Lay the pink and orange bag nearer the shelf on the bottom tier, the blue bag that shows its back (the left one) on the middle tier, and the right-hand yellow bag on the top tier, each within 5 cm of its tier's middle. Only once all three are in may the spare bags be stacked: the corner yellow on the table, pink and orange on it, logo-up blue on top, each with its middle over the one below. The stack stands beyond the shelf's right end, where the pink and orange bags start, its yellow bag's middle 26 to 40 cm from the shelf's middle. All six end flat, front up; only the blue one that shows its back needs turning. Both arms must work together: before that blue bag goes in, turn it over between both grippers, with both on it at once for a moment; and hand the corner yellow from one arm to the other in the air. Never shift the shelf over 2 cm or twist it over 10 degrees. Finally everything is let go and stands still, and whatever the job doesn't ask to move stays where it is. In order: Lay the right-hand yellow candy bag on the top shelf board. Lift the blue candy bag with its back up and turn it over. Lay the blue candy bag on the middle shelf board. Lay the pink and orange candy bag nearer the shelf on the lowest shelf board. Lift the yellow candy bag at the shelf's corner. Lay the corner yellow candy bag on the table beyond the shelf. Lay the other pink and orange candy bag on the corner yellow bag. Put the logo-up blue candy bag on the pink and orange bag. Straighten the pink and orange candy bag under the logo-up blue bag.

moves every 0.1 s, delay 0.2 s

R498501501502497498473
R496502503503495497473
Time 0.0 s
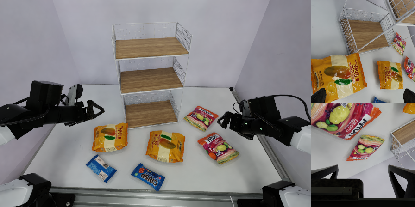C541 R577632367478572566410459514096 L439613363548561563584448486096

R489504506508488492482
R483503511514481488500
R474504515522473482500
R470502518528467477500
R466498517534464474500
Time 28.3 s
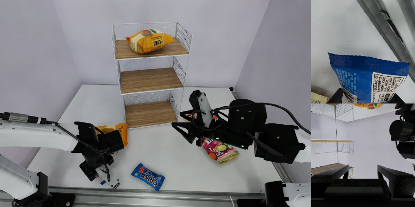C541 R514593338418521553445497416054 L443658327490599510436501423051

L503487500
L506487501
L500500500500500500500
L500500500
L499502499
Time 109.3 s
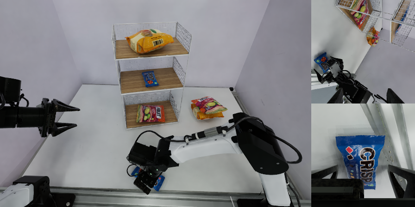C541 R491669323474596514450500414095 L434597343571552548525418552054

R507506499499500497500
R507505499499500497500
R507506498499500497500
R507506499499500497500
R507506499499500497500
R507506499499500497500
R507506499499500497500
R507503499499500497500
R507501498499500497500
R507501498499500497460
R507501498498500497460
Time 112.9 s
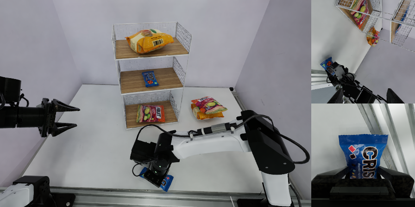C541 R500663321488599511450504413047 L434597343571552548525418552054

R474470505504500515500
R473470505504500515500
R475472505504500514500
R477478505503501512500
R483489504502501509500
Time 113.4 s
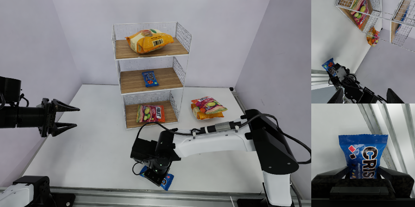C541 R499660322486598512450503413047 L434597343571552548525418552054

R491499502501501504500
R497504501
R501505500
R502506499
R503506499
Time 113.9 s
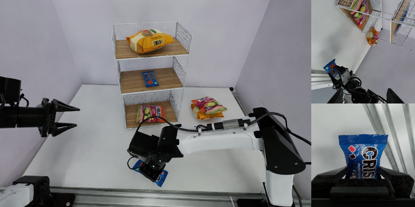C541 R493654323475596514450500414047 L434597343571552548525418552054

R503506499
R504506499
R503506499
R503506499
R503506499
R503505499
R507504505500501498500
R509501510500502498500
R519496526499507498500
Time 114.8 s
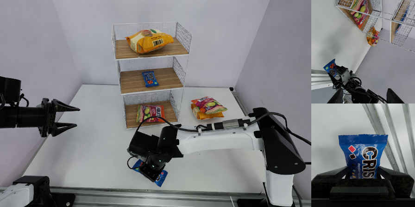C541 R493654323475596514449500414047 L434597343571552548525418552054

R526488540499511499500
R544480558499517499500
R556471566499520500500
R566463564499521501500
R570460560500521502500
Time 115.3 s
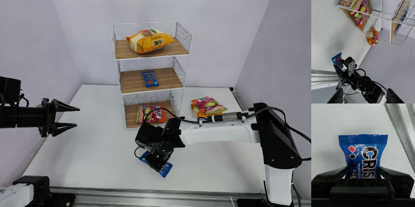C541 R501655336480597516438501421047 L434597343571552548525418552054

R575464550499520501500
R578469543498520499500
R577472538497518499500
R575474535497516499500
R569475538498512500500
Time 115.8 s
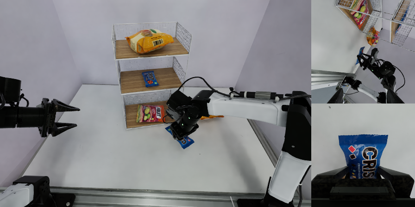C541 R527643361485596524415500447047 L434597343571552548525418552054

R563475542499508500500
R556474553500503501500
R549472563502499503500
R545481567502494502500
R544491563500491500500
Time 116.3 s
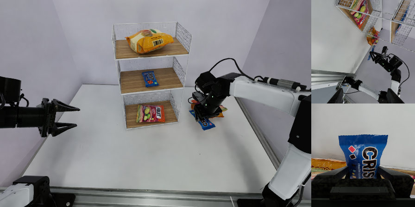C541 R554635381491596526406500467047 L434597343571552548525418552054

R536496557499488499500
R530497554500486498500
R520502544500486498500
R515508534499486498500
R509514521498488499500
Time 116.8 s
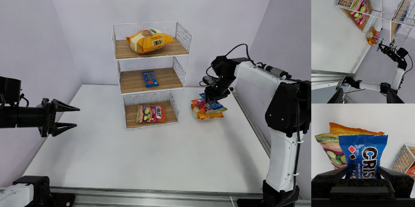C541 R571633409490595529407501464047 L434597343571552548525418552054

R507516514499490500500
R504516506499493501500
R502514504501495501500
R500514503501496502500
R500513503501496502500
